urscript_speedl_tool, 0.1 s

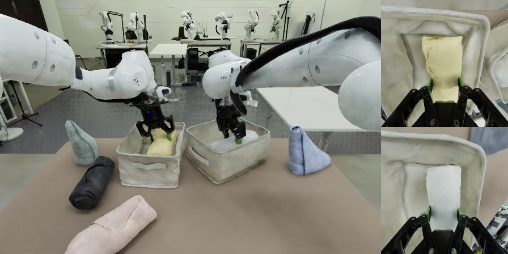R 168 455 704, 22 97 -12, 49 -22 -84, 68. L -117 452 711, 21 98 -1, 98 -21 -5, 68. Camera 556, 0 48 88, 100 0 0

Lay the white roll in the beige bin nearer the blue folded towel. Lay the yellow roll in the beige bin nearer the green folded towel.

speedl(in_tool([-0.008, 0.000, 0.066, 0.00, 0.00, 0.00]), a=5) # right
rq_move(174) # right
speedl(in_tool([0.000, 0.000, 0.064, 0.00, 0.00, 0.00]), a=5) # left
rq_move(172) # left
